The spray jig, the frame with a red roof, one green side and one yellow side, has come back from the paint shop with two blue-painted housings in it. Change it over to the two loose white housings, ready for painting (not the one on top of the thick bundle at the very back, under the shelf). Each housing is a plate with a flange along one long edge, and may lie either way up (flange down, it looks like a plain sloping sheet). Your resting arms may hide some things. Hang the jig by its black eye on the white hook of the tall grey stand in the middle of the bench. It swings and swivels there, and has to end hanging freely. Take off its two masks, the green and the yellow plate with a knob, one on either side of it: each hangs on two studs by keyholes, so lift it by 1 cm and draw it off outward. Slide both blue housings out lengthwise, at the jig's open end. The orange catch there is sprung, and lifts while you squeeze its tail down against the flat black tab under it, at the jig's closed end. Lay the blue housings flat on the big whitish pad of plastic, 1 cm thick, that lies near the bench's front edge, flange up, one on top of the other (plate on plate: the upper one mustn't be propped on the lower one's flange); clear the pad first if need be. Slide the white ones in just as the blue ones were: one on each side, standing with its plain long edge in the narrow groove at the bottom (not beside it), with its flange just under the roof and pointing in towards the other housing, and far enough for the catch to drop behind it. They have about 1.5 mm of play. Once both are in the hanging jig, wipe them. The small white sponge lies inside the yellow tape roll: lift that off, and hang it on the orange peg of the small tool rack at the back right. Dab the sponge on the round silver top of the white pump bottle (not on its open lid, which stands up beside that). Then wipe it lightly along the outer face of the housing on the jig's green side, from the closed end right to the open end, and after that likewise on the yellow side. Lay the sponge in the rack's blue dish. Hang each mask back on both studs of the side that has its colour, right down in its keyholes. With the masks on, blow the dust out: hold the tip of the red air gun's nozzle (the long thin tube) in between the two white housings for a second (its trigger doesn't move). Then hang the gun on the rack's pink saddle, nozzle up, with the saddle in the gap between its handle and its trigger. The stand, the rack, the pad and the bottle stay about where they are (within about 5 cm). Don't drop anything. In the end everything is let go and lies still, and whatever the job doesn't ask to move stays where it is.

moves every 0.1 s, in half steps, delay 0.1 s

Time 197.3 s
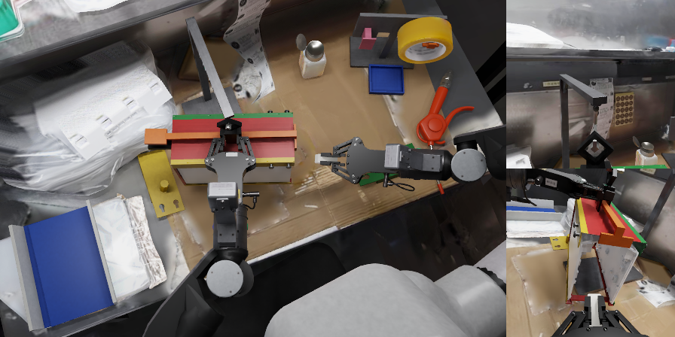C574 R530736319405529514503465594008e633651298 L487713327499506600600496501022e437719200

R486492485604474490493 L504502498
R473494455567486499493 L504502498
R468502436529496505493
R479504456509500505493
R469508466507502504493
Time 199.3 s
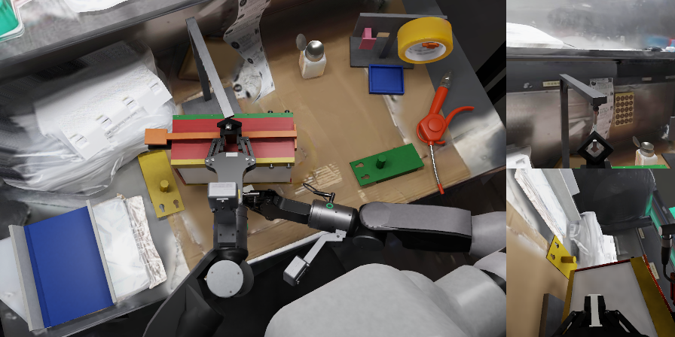C574 R485744301405512528496404526008e625712273 L487713327499506600600496501022e437719200

R448498503513502501493
R435500505521504500493
R428498501520502502493
R448496503512502502493
R459496504511502501493e460526493
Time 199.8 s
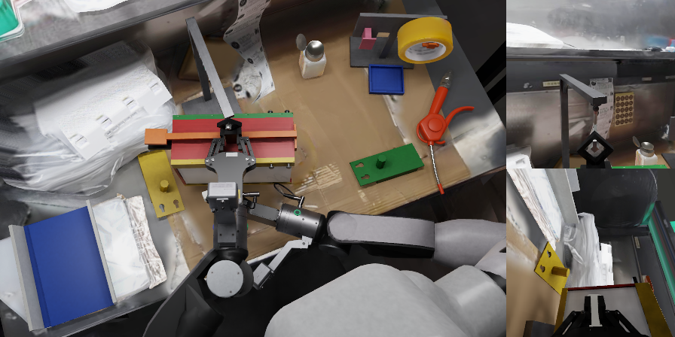C574 R472745302405508531496401513008e613722272 L487713327499506600600496501022e437719200

R460496502512502500493
R461494503509502500493
R469492503507502499493
R476494502507502499493
R480494503
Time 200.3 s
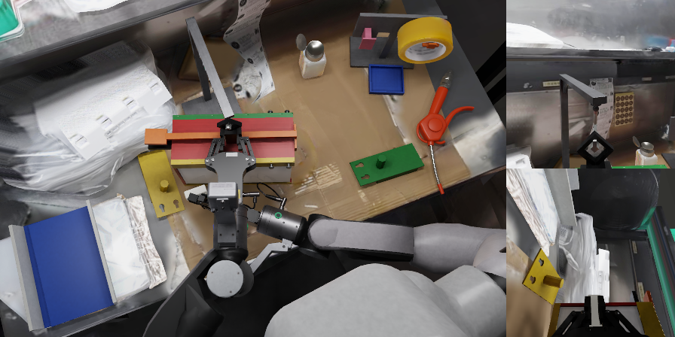C574 R464744302406506533496400506008e606726271 L487713327499506600600496501022e437719200

R482496504
R482496504504500500493
R483496502
R485496503504502500493
R487496502
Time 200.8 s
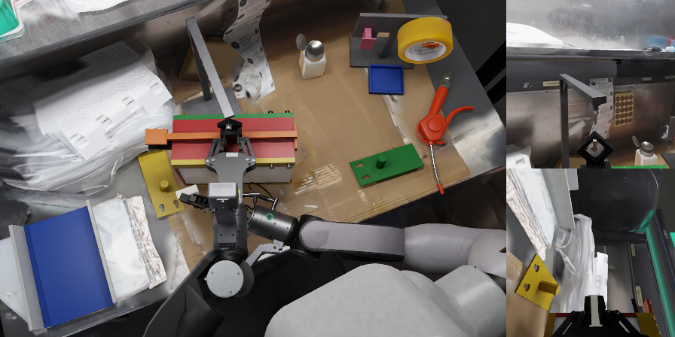C574 R460744302406505534496400503008e602728271 L487713327499506600600496501022e437719200

R493498501
R496498502
R498498503
R498498503
hold
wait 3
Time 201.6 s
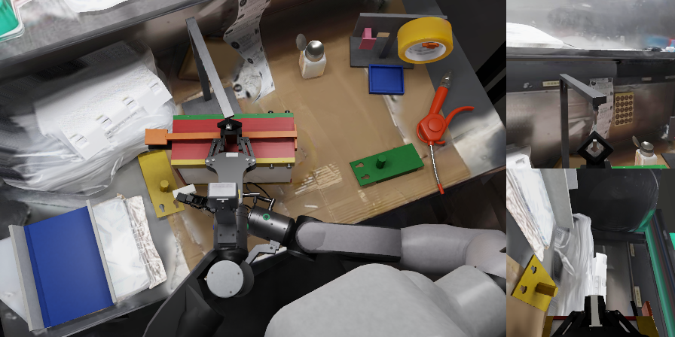C574 R459744302406505534496400502008e600728272 L487713327499506600600496501022e437719200

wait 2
R490500522
R482500545502498501493
R484496544
R491496532
R494496515
R498496515
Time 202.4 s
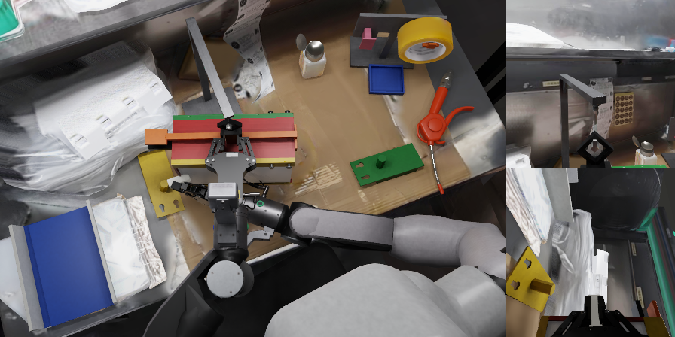C574 R456744308406505532496400502008e598728274 L487713327499506600600496501022e437719200

R513496514
R525494512
R544494511
R558496512
R565500511
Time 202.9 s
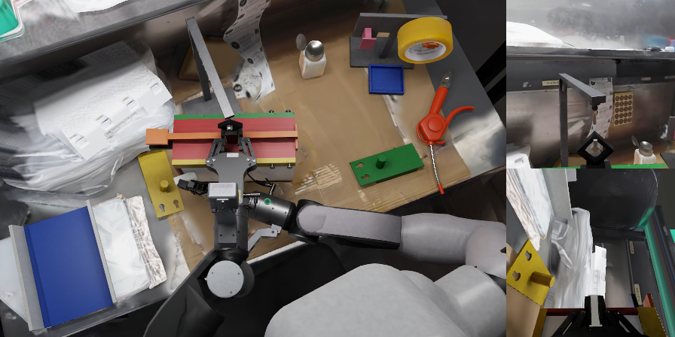C574 R462743309405504532497400502008e604726275 L487713327499506600600496501022e437719200

R565500511
R565500511
R565500511
R565500511
R563500511
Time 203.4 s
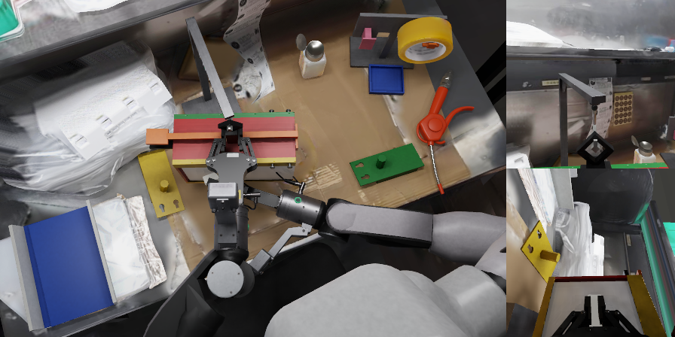C574 R479743309405504532497400502007e618718274 L487713327500506600600496501022e437719200

R563498511
R563498511
R565500511
R563500511
R564500509
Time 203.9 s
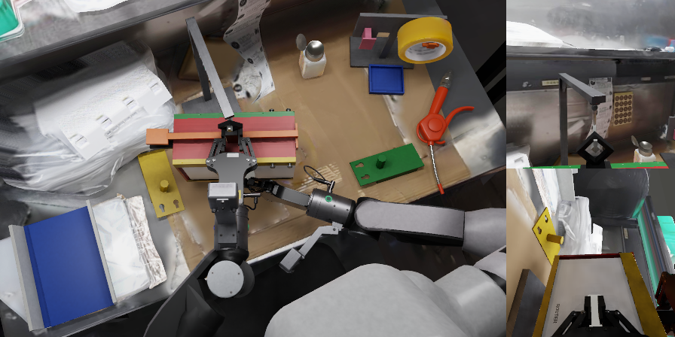C574 R493742310405504532497400502007e629708275 L487713327500506600600496501022e437719200

R564498509
R564500509
R561500510
R562500508
R562500508
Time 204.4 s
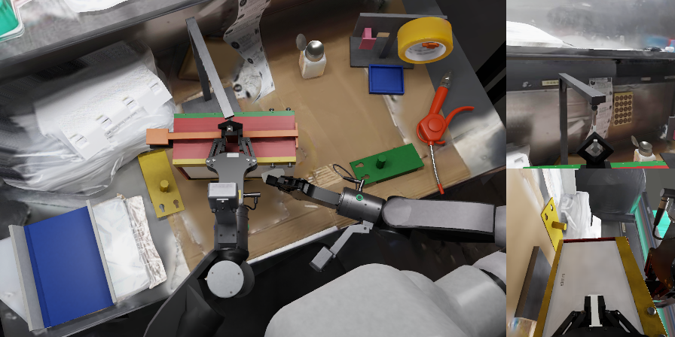C574 R506741310405503533497400502007e636697276 L487713327500506600600495501022e437719200

R565500495
R562500484
R540504479
R533498491
R534490501
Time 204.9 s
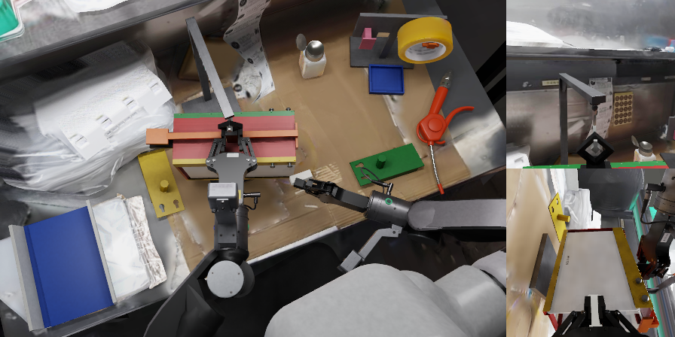C574 R519741309406504533497400502008e641685279 L487713327499506600600495501022e437719200

R533490503
R527494501
R522494501
R519494499
R514494499
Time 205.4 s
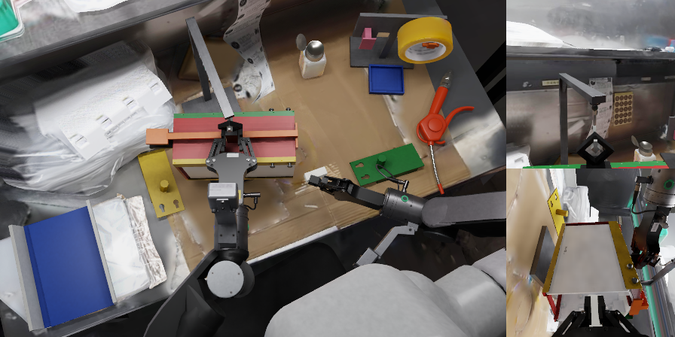C574 R525739309406504533496400501008e641677283 L487713327499506600600496501022e437719200

R512496500
R513496501
R513494501
R509496500
R503498499
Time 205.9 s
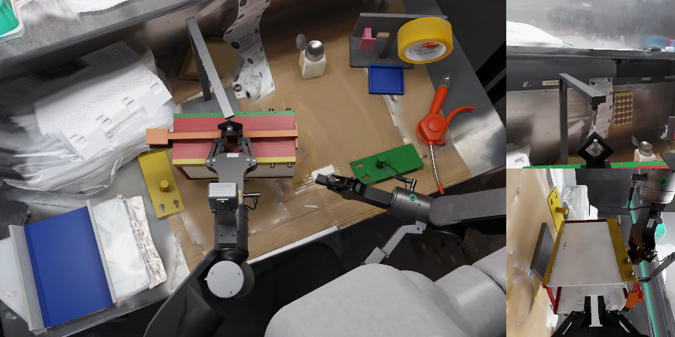C574 R528738310406504533496400501008e641673285 L487713327499506600600496501022e437719200

hold
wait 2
R509506517486508504493
R517512535475518507493
R522516542473520508493 L502500505500512500490
R522516542473520508493 L504500509500522500490
